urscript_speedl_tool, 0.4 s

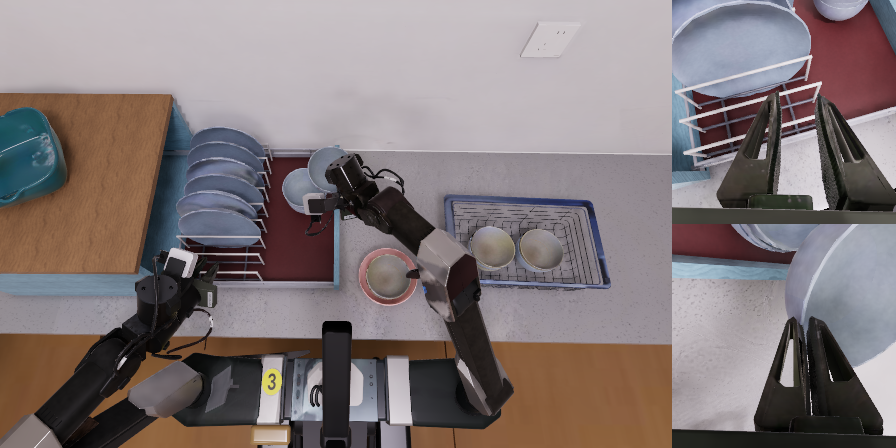R 14 813 422, -26 77 59, -14 -63 77, 2. L -251 754 220, 25 55 80, 95 0 -30, 20. Camera 1025, 0 92 38, 100 -1 0

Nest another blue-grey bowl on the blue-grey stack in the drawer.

speedl(in_tool([0.079, -0.050, 0.163, 0.09, 0.13, -0.26]), a=5) # right
rq_move(255) # right
speedl(in_tool([0.000, 0.000, 0.000, 0.00, 0.00, 0.00]), a=5) # left
rq_move(197) # left
